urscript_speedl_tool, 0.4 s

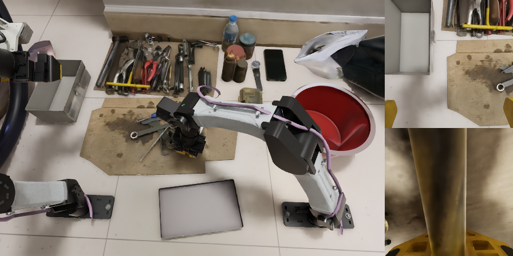R -30 701 266, -9 99 -14, 95 4 -31, 18. L -399 418 371, 2 88 47, 100 -2 -2, 94. Camera 722, -2 89 46, 100 2 0

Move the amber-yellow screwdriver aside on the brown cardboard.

speedl(in_tool([-0.004, 0.001, -0.022, -0.03, 0.00, -0.05]), a=5) # right
rq_move(171) # right
speedl(in_tool([-0.047, 0.085, 0.034, -0.06, -0.05, 0.10]), a=5) # left
rq_move(129) # left
